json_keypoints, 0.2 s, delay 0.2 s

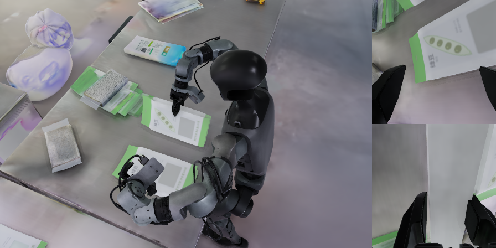R 249 -18 138, -3 41 -91, -3 91 41, 34. L 229 267 162, 28 -65 -70, -86 16 -49, 81. Camera -53 554 950, 25 -53 -81, -91 -42 0
{"right": {"points": [251.7, -68.1, 247.2, 249.3, -42.8, 126.9, 247.9, 6.0, 149.1]}, "left": {"points": [195.1, 345.5, 246.8, 185.4, 275.5, 137.5, 271.8, 258.9, 187.2]}}

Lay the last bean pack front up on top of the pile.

{"right": {"points": [246.3, -29.8, 266.6, 242.8, 30.5, 162.5, 242.2, 46.9, 173.9]}, "left": {"points": [195.0, 345.6, 246.9, 185.0, 275.5, 137.4, 272.1, 259.0, 187.5]}}
